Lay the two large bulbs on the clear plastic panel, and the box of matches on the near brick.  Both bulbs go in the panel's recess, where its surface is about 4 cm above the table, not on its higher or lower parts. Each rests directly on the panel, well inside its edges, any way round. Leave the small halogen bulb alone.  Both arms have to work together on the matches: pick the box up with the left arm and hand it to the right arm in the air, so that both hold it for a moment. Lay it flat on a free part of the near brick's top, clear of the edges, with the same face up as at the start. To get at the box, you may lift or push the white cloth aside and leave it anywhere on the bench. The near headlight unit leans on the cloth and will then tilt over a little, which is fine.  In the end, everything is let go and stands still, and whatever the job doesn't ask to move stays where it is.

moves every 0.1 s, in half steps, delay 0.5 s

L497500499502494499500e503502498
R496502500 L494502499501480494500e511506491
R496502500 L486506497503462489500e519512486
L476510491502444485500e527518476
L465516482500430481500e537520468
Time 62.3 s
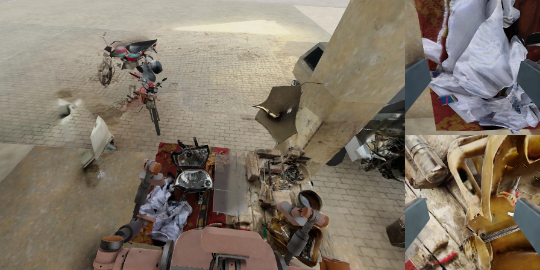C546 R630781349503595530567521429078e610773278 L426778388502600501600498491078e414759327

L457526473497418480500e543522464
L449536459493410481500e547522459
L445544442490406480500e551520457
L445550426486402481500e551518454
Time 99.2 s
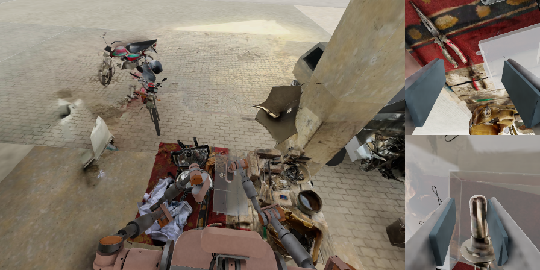C546 R554799429503594535494535407027e586736328 L511761362525596488543501590050e442745341

R500476493
R500486496
Re511502503
Re511502503
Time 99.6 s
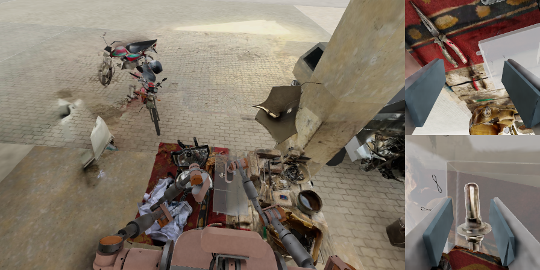C546 R553794426502594535495535406039e588738328 L511761362525596488543501590050e442745341

hold
hold
hold
hold
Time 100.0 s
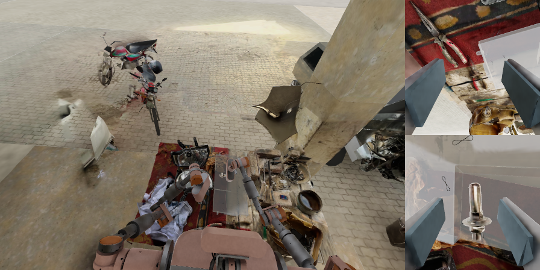C546 R553791425502594535495535406048e588738328 L511761362525596488543501590050e442745341

R524498501498506504500e514502503
R590486501489522509500e548502513
R669466496480542517500e592498523
R727442486475558525500e626492525
R752416470476562529500e646484519
R749396453479560530500e650478510
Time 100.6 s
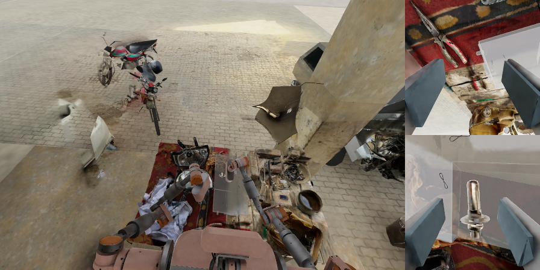C546 R553791425501594534494534406048e591738329 L511761362525596488543501590050e442745341

R724390443485554528500e639474500
R674404443491540524500e612478491
R608436461495524515500e570484492
R540474485499510506500e528494496
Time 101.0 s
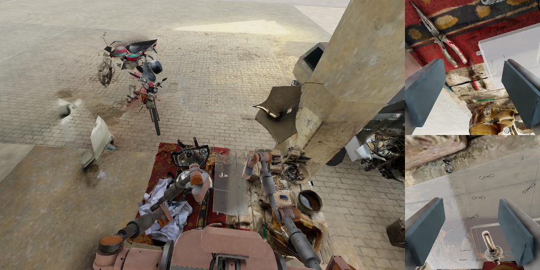C546 R590782422497598519460516410048e610737332 L511761362525596488543501590050e442745341

R508494497
hold
hold
hold
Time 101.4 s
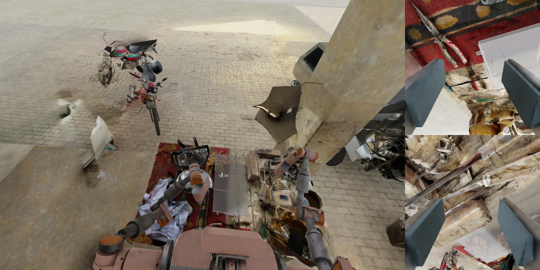C546 R632762410484598512430497429048e635733332 L511761362525596488543501590050e442745341

R506516506501502502500e502506496
R522556517501506506500e510516486
R541604524502512511500e519526474
R554636523501518513500e524532466
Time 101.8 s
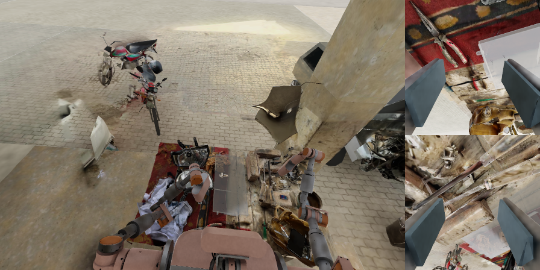C546 R635760409483598512428496431048e638732332 L511761362525596488543501590050e442745341

R560646512500520512500e524532464
R553630502501518509500e522528467
R535586495500512504500e514520477
R513536494e505508490
R503508498
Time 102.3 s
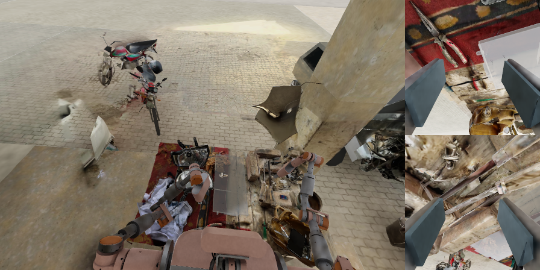C546 R641778414477596516423492436048e641736328 L511761362525596488543501590050e442745341

hold
hold
hold
R494524509e498498504
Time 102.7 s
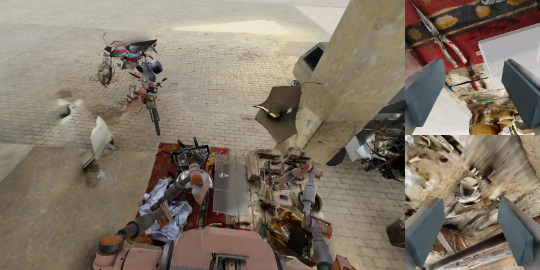C546 R649797413475595517419489443048e644741323 L511761362525596488543501590050e442745341

R482574521e489496509
R480584517e486496508
R488546503e493498504
R496510498
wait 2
